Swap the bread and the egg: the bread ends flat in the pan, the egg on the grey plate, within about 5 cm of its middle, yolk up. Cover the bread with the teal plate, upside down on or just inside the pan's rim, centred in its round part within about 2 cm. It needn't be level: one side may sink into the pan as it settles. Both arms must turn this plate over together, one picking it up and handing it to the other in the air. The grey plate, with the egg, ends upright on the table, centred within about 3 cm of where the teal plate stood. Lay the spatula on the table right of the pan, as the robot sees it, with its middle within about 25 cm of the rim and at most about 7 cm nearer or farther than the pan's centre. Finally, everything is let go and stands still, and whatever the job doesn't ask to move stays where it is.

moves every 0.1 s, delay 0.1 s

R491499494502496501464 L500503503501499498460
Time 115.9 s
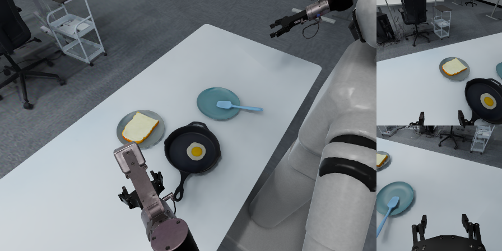C553 R593631481421559517522501598071e687631416 L470632307458560569585498553071e560636244

R481499487503491502464 L500505507503497496460
R462498473506482504475 L499509514505494492462
R449497463509476505492e498488520 L499512519507493489480e496506507
R446495455510473505500e497483525 L499514523509492488492e501489489
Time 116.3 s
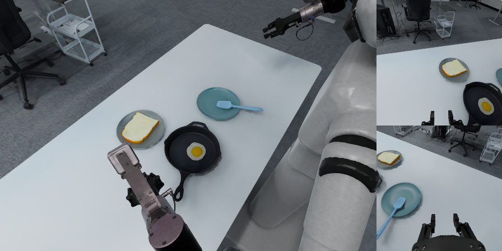C553 R579629471415553503499493600035e685630421 L469635313460559570580485559023e560637245

R449497452511472504500 L499518521508491486500
R452494448512472504500 L500524521507490483500e499479481
R457493447513472504500 L500526523508489482500e496490492
R463494443515470505500 L500526525508489482500
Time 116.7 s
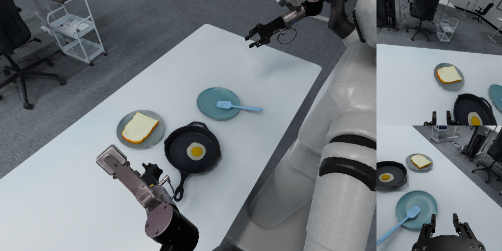C553 R559628450416550477460474588035e681622433 L468641321461557572567464564021e559635243

R468496442516470504500 L500525525508489482500
R475499442516471503500e477470533 L500518524509491486500e496513514
R480499443517470504500e470481528 L499515522508492488500e497506507
R488504446518470503500 L499517521508491487500
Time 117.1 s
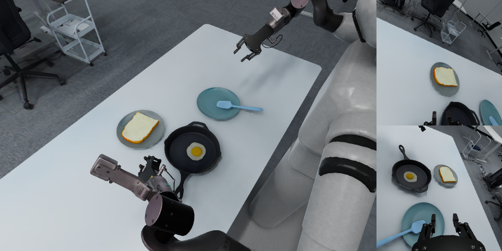C553 R548628425429554454430454555035e671615444 L468649331463557574547443567021e557638246

R492505448518470503500 L499517523508491486500
R497509451518470503500 L499518524509491486500e493496499
R501512455518471503500e462501511 L498517523509491486500e492495497
R507518463518472501500e467495511 L501520520506492486500
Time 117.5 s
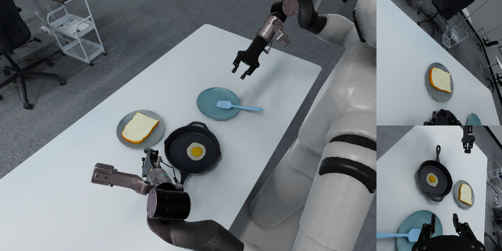C553 R547633408448565445418444513035e657617449 L467654339464554576527428564021e556639249

R511523470519472499500 L500517521507492487500
R515526479520471498500 L499516523508492487500
R518529486520471498500e476467515 L499517523509491486500
R522532501521473496500 L499517524509491486500
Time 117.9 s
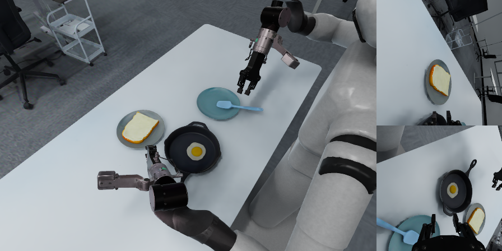C553 R554645396475583449424451457035e644611454 L467663349465552578500417556021e555643254

R524532509522474495500 L499518524509491486500
R526530521522475493500 L498520522507493489500
R529528528522475492500 L498524519505495492500
R529526537522477492500 L497527514503497496500
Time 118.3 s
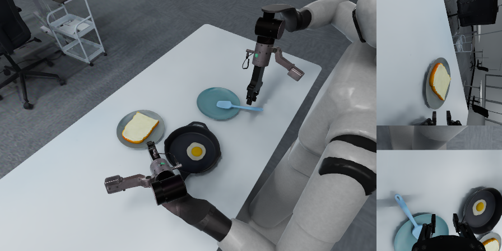C553 R565657401497595468442473423035e637597458 L466670356464550579483414547021e555648261

R529523538520479491500 L497529511
R521528529514486493500 L498523507
R513533519508491496500 L500516505
R508530506503496497500e492499499 L500507503
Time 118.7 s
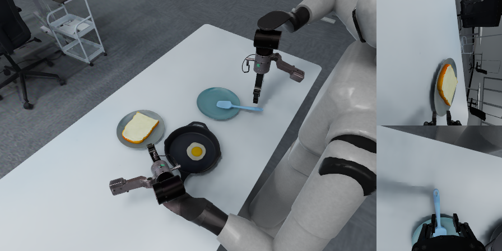C553 R574669414511599494463498407035e632585459 L465680360464550579480413546021e556650265

R504523500e490493499 L500503502
R500510502
R500502501
hold
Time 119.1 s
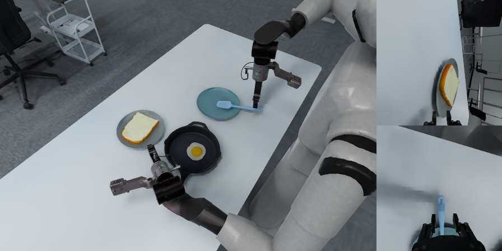C553 R576676415513599496465501406035e629585458 L465681360464550579480413546021e555651266

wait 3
L498504504
L496509507
R500504501 L494516512
R500507501e494486499 L491521516
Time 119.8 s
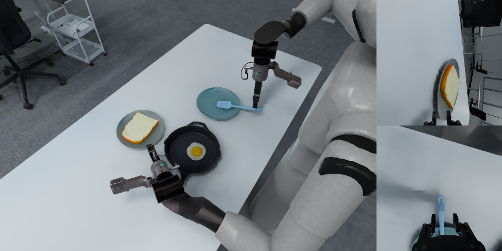C553 R575676415513599496465501406035e629584458 L463684363464550579480413546021e554651268

R501514501e492487498 L492516517
R500516506 L492509516
R502519504 L492504515
R503521502 L493502514
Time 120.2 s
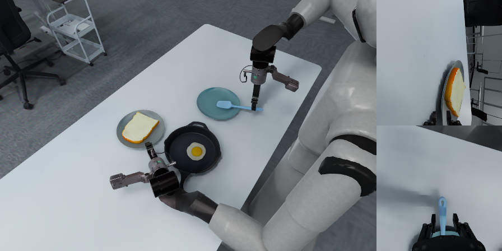C553 R575683416513599496465501406035e626583458 L460690370464550579480413545021e550652274

R502517501 L495502511
R502511500e495498499 L496502508
R501505500499500500466e496494499 L498502504499500499480
R500501502500499500466 L500502501499500499480
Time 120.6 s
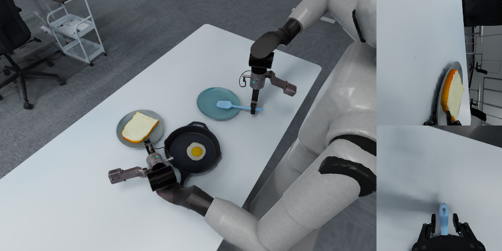C553 R576687416513599495464500407029e625584458 L458690373464550579480413545016e548652277

R500500502500500500478 L500500500500500500490
R500500500500500500485
R500500500500500500485
R500500501500500500485
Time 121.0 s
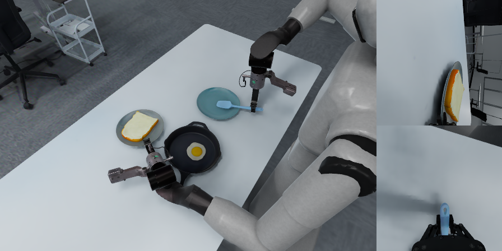C553 R576688416513599495465500406016e625583457 L458690374465550579480413545003e548652278

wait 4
R500493500 L500499499
R500486500 L500496499
R493479496501500501490 L500488499502500500498
R487475494501501502490 L500481499504499502498
R469483484501503504490 L498472498506502503498
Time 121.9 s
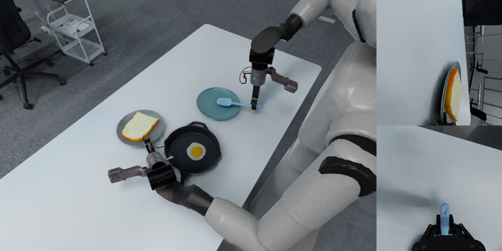C553 R574680415513599495463500407016e622580456 L459687373464549579480413545003e548652277

R454493476502505505490e457491486 L497465497508505503498
R449500471503505504490e448495481 L494471495506505503498
R448503472503506504490 L495480497504505502498
R446505470503506505490 L496487499502503501498
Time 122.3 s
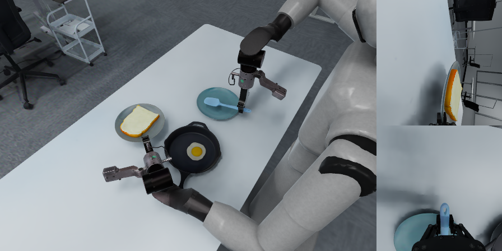C553 R554679405506600497455500411016e607579450 L459679372470543585485410540003e547651274

R445507468503506505490 L495491500
R456515472501505504490 L497493501
R468523479501504503490 L497494502
R484527489e480512483 L498494502
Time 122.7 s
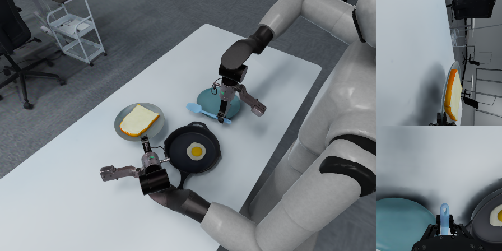C553 R535684395499600501448500415016e592583441 L458678371470543585486410541003e546650274

R496528494e488511488 L498494502
R501520499 L499495501
R502513498 L499496501
R501506498 L499498501
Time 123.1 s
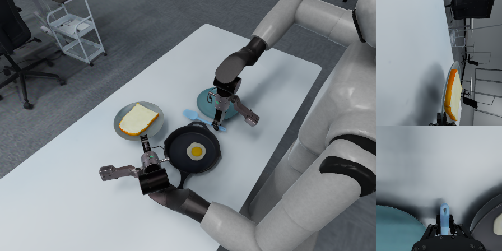C553 R533692394499600501447500415016e588587438 L458677371470542586486409540003e546650274

R501503499
hold
hold
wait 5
R500499500500500500514
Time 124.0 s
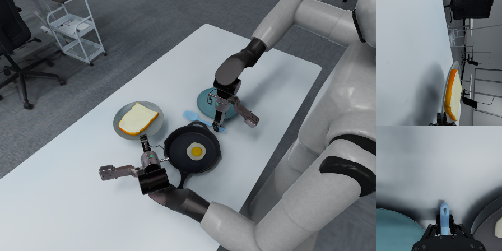C553 R534693393499600501447500415016e588587437 L458676372470542586486409539003e545650274

R500498500500500500507
R500489500500500500505
R500479500
R498465499499502500500
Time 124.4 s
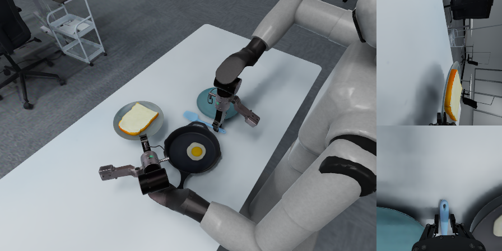C553 R534689393499600501447500415023e588585438 L458676372470542586486409539003e545650274

R497456498499504500500
R490465493496513500530
R487477487492522499530
R485489484490528498521e497498497
